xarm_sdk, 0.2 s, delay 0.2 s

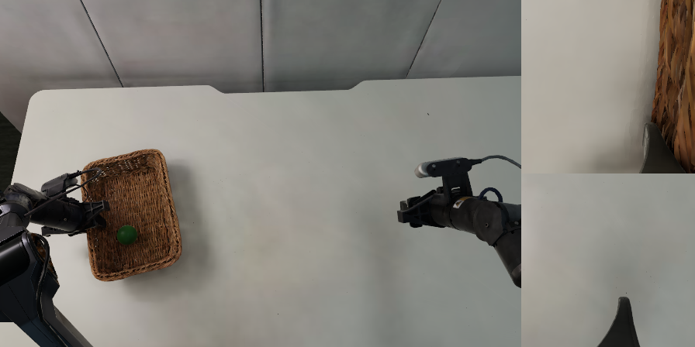R 316 -257 208, 47 19 -86, 19 -98 -11, 62. L 348 429 41, 11 -33 -94, 22 -91 35, 18. Camera 4 50 1036, 42 0 -91, -2 -100 -1
right.set_servo_cartesian([315.8, -256.9, 208.3, -172.7, -29.3, 7.4])
right.set_gripper_position(532)
left.set_servo_cartesian([348.4, 429.1, 41.3, 159.6, -1.8, 14.1])
left.set_gripper_position(158)

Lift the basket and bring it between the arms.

right.set_servo_cartesian([316.0, -256.9, 208.2, -172.7, -29.4, 7.4])
right.set_gripper_position(534)
left.set_servo_cartesian([340.2, 424.8, 34.5, 157.7, 0.5, 14.0])
left.set_gripper_position(363)
